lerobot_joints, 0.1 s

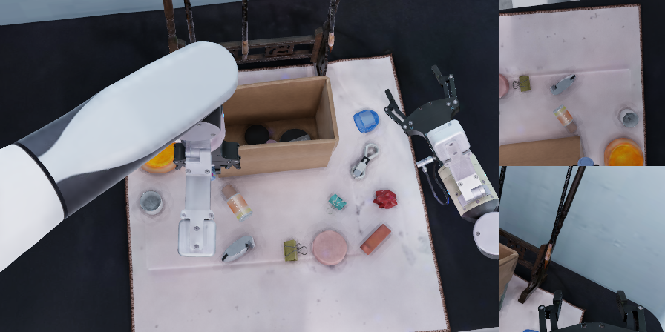R joints 13 34 -25 -81 14 -8 -2, 604 -225 147, 95 31 -3, 30 -88 38, 69. L joints -105 19 118 -74 1 -39 -64, 482 93 163, 5 0 -100, 3 100 0, 18. Camera 170 48 999, 35 -1 -94, -4 -100 0
{"right_j1.pos": 12.9, "right_j2.pos": 34.5, "right_j3.pos": -24.6, "right_j4.pos": -81.0, "right_j5.pos": 13.7, "right_j6.pos": -8.1, "right_j7.pos": -2.2, "right_grip.pos": 100, "left_j1.pos": -105.1, "left_j2.pos": 18.8, "left_j3.pos": 117.5, "left_j4.pos": -73.8, "left_j5.pos": 1.0, "left_j6.pos": -39.0, "left_j7.pos": -64.4, "left_grip.pos": 26}

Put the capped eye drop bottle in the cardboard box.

{"right_j1.pos": 12.9, "right_j2.pos": 34.5, "right_j3.pos": -24.6, "right_j4.pos": -81.0, "right_j5.pos": 13.7, "right_j6.pos": -8.1, "right_j7.pos": -2.2, "right_grip.pos": 100, "left_j1.pos": -104.8, "left_j2.pos": 12.4, "left_j3.pos": 118.7, "left_j4.pos": -64.7, "left_j5.pos": -2.0, "left_j6.pos": -40.6, "left_j7.pos": -64.1, "left_grip.pos": 0}
